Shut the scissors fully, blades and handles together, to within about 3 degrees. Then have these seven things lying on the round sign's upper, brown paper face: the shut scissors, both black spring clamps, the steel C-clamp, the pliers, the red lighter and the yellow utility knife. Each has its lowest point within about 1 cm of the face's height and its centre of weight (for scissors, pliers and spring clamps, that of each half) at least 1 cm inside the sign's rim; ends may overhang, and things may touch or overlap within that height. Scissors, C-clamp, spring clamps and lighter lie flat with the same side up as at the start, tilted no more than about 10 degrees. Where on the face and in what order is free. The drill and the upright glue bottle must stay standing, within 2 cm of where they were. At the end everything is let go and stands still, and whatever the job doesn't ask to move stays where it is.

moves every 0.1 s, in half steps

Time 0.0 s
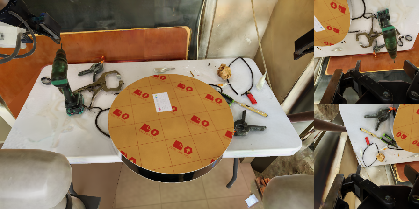C549 R605579358503587549400498510088e578537210 L426576377505587550400501508088e428536226

R497522503496508502500
R495542506492516500500
R489570512487526502500
R490586518483532501500
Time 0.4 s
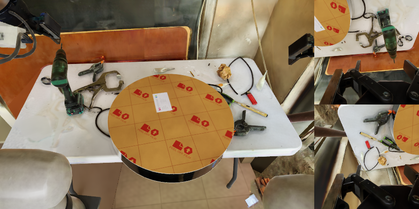C549 R604584358504589546401497514088e577536211 L426576377505587550400501508088e428536226

R491588522483534501500
R493592523483536504500
R491592525485536505500
R491586525485536508500
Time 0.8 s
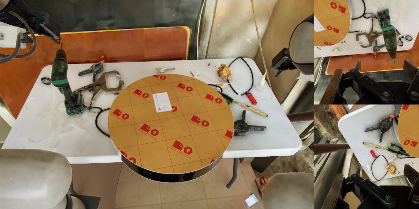C549 R602597360511593536405499530088e573529219 L426576377505587550400501508088e428536226

R487588523485536508500
R486588525485536511500
R486586525486534509500
R486590525486536512495
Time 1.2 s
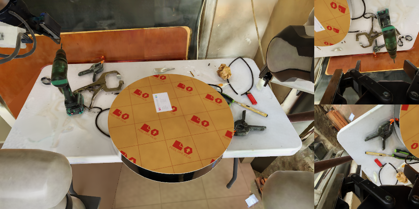C549 R600613362514596525412500547088e571521232 L426576377505587550400501508088e428536226

R483592525486538512495
R483586525486536512495
R483588528485536513500
R483588531487536515500
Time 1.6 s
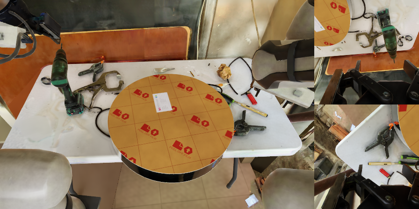C549 R598627363513598515421501561083e572515246 L426576377505587550400501508088e428536226

R483582533488536516500
R482586535488536516500
R480588534488538516500
R480588534488536516500
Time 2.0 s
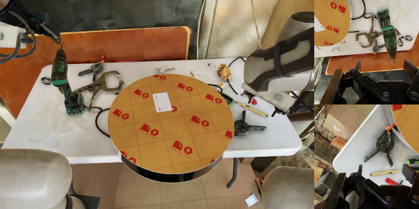C549 R596640365509599507432501573083e575511263 L426576377505587550400501508088e428536226

R480590534489534515500
R482586532492530515500
R484578529494526513500
R487566526495522512500
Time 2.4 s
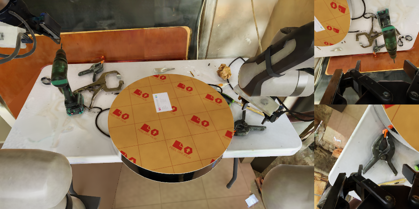C549 R594652367503600501442501581083e580511278 L426576377505587550400501508088e428536226

R490550523498518509500
R491538522499514507500
R492530517502510504500
R492524515501508501500
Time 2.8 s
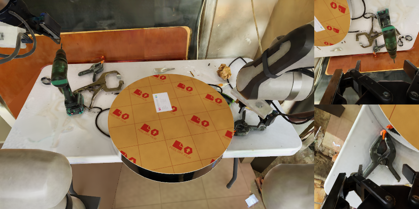C549 R594659368501600499445501584083e583512287 L426576377505587550400501508088e428536226

R495520512501506501500
R498518511
R499518513
R501520511
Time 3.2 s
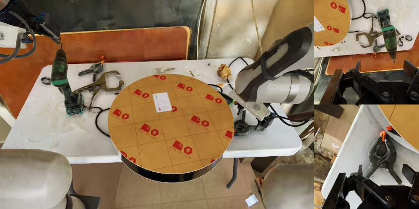C549 R593662368499600499446500584083e584512290 L426576377505587550400501508088e428536226

R501516511
R502512513
R502506513
R503502511
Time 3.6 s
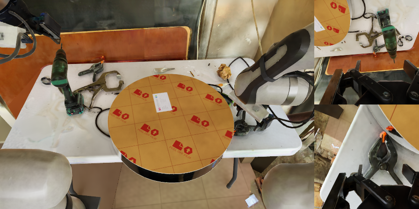C549 R593664368499600499446500584083e585513292 L426576377505587550400501508088e428536226

R503500511
R503498511
R502500510
R500500506
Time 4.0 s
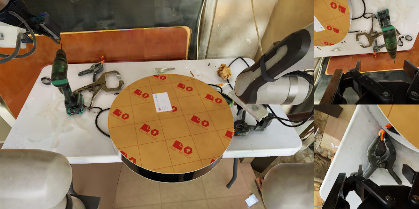C549 R593663370500600500447500585083e585513292 L426576377505587550400501508088e428536226

hold
hold
hold
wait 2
R500518500
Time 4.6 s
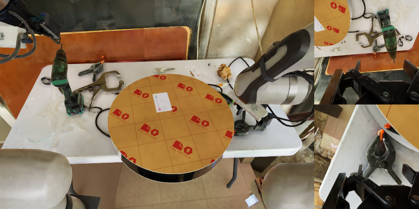C549 R593664370500600500447500585083e586513293 L426576377505587550400501508088e428536226

R503538500500502500500
R501546499
R500548497
R503536497
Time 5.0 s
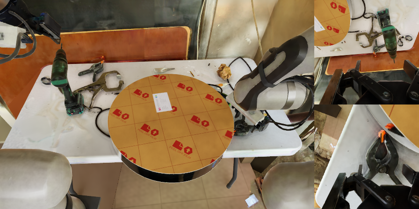C549 R593669370500600500448500585083e588515297 L426576377505587550400501508088e428536226

R506524500
R507510501
R507502501
R506498500
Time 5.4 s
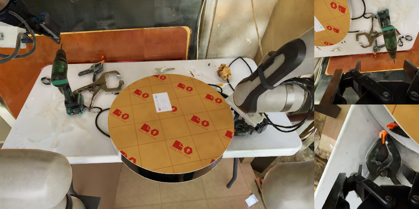C549 R593672370499600500448500585083e589516300 L426576377505587550400501508088e428536226

R506498500
R507498498
R504498498
R501498499500500500460
R499498499500500500460
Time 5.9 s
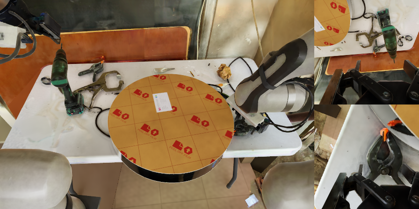C549 R594672370500600500449500586082e589516300 L426576377505587550400501508088e428536226

R496498499500500500460
R496498499500500500460
R499498499500500500460
R499498499500500500460
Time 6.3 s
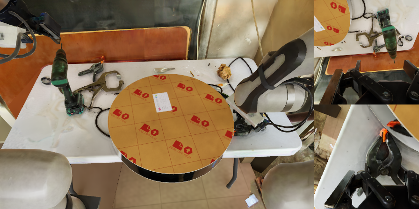C549 R593672370500600500448500585061e589516300 L426576377505587550400501508088e428536226

R501498499500500500460
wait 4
R501474499
R501450499
R499404499
R496362496
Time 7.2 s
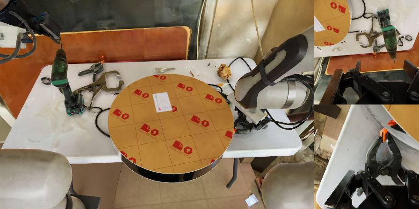C549 R594667371499600499450500586061e587514295 L426576377505587550400501508088e428536226

R486334495500492500490
R477320493501490499490
R456326489503482500490
R438338487501476501490
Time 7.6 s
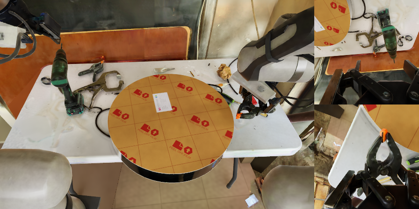C549 R592645371501600499448501585061e579510277 L426576377505587550400501508088e428536226

R420382487501470501490
R409420490500466503490
R405452492497464503490
R403484493497462503490
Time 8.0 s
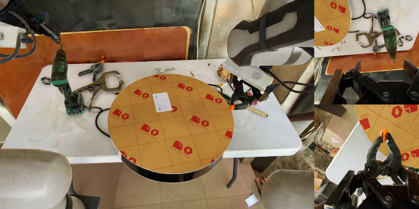C549 R578630370502600501434500575061e575511263 L426576377505587550400501508088e428536226

R405502498496462504490
R404514499496462504490
R429514501496472504490
R431530505497472506490
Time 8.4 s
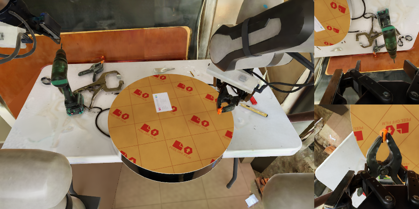C549 R566630369503600501423501564061e574511263 L426576377505587550400501508088e428536226

R430544509497472506490
R421556510497470506490
R434552508497476506490
R449558508497480506490
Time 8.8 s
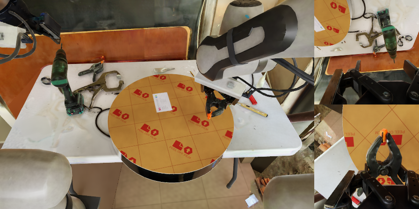C549 R558635369502600501417501555061e574511267 L426576377505587550400501508088e428536226

R466558507497486506490
R476558508497488503490
R482556505497490503490
R485548505499490501490
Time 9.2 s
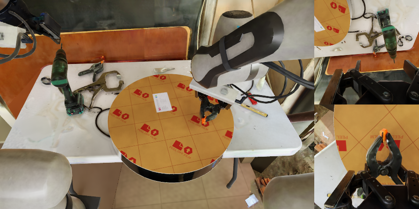C549 R553642370500600500415500552061e575510273 L426576377505587550400501508088e428536226

R490540505499490501490
R496534504500490500490
R499530504499492499490
R500530503500492497490
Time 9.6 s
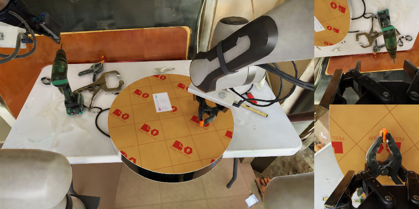C549 R552646370499600500414500551061e575511278 L426576377505587550400501508088e428536226

R500530503501492499490
R500530503
R500524503
R501520501
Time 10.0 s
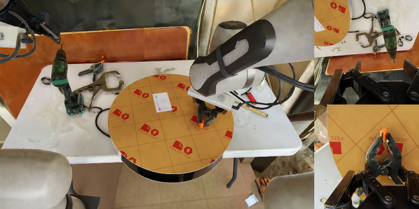C549 R552649370499600500413499550061e575511280 L426576377505587550400501508088e428536226

R500514503
R500512503
R500510503
R501510501
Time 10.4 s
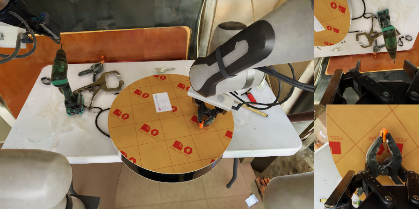C549 R552649370499600500413499549061e575511281 L426576377505587550400501508088e428536226

R501510501
R504508501
R504506501
R503502503
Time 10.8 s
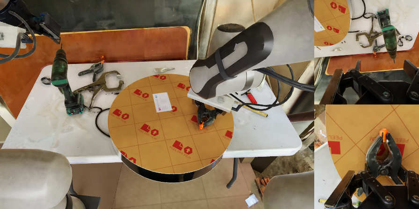C549 R552651370500600500412500548061e575511282 L426576377505587550400501508088e428536226

hold
hold
hold
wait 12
R501498499499500499515
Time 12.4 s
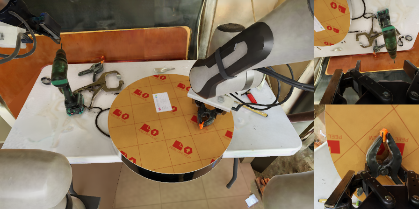C549 R552651370500600500412500548061e575511282 L426576377505587550400501508088e428536226

R501496499499500499515
R501472499499500499515
R500448497497502500510
R525422509497494500500
